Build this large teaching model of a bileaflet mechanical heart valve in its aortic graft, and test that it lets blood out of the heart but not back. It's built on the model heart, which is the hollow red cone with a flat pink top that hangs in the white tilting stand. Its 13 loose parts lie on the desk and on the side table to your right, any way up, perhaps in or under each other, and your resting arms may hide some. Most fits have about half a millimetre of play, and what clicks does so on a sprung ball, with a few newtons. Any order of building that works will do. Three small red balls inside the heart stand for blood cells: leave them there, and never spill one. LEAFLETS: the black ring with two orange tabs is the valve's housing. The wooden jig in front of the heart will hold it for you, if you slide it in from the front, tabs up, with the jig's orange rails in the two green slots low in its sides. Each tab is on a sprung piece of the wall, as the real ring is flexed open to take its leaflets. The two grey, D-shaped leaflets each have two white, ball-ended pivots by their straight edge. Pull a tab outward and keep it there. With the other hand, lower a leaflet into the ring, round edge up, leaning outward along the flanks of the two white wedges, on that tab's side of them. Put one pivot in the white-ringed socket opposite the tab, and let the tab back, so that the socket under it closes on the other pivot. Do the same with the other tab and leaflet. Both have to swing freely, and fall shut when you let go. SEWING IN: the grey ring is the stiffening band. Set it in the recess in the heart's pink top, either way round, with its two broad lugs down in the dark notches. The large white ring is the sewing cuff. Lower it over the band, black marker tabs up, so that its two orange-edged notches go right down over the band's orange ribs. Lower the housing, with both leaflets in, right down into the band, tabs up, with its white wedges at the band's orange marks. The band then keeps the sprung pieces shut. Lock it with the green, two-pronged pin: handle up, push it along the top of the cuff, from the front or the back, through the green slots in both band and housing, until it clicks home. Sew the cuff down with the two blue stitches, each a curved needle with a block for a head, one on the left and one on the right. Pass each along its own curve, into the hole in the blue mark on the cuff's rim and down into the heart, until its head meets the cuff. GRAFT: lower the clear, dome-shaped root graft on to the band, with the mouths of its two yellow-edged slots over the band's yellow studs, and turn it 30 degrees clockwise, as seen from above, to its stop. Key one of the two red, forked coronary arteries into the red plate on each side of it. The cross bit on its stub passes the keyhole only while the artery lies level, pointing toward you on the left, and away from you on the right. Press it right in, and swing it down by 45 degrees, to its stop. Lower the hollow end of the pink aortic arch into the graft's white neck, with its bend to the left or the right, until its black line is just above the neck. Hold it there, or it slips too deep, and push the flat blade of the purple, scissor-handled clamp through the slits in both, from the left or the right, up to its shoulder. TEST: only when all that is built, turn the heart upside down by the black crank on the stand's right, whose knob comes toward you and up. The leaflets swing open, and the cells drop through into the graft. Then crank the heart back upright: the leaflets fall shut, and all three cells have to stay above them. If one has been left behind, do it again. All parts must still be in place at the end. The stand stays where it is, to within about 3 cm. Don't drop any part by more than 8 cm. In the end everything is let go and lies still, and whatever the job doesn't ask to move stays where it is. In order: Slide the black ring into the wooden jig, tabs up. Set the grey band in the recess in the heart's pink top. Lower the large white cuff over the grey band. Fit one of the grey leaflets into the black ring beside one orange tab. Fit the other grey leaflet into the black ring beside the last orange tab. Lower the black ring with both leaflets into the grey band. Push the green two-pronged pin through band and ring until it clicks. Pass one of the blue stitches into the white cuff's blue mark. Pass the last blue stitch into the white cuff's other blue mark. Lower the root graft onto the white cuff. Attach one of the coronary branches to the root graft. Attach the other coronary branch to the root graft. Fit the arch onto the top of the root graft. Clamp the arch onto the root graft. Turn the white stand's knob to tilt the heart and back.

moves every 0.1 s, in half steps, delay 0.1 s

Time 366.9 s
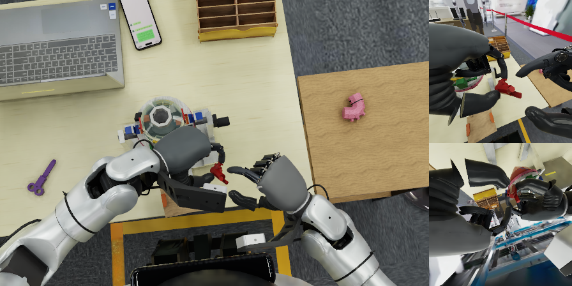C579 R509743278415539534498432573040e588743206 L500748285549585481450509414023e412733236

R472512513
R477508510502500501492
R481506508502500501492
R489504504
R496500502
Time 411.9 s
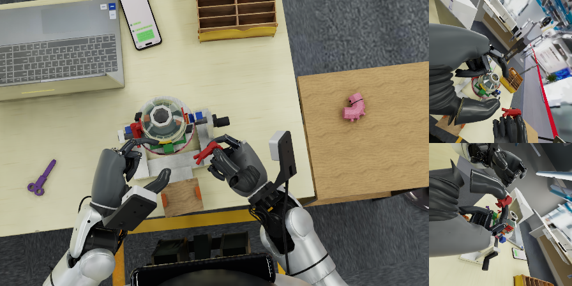C579 R498731292419446521475566571011e564746205 L475721286584531543537524410043e411741199

R446466501479502550491
R463488499480506538491e465494506 Le509500492
R474500497481506528491e487498507 Le509500492
R481506498486504517491
R488506499490504513491
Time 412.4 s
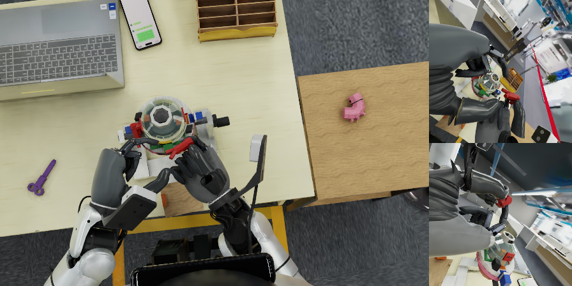C579 R489725293444425535454564562011e551745206 L475721286584531543537524410043e412741199

R494504498493502505491e507502508
R497502498e513506510
R497498498
R497498500
hold
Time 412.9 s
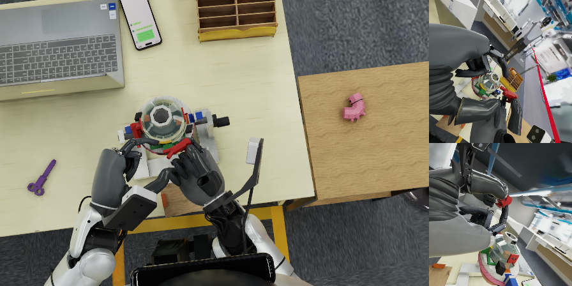C579 R488726293447424539452564560011e550745206 L475721286584531543537524410043e413741199

hold
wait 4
L512506507500500503500
L524512511
L530510513500498503500
L527506514
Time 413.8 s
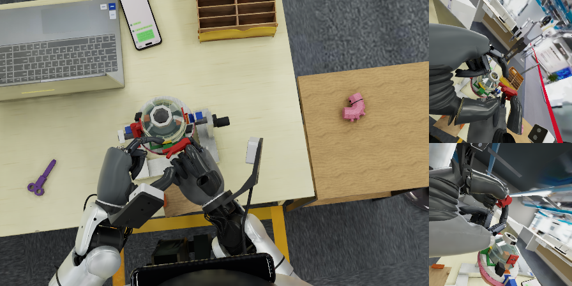C579 R487726293447425539452564560011e550745206 L478723287584533544537525410043e414741200

L521504512501500498489
L517504511501500498489
L511502506
L506498502
hold
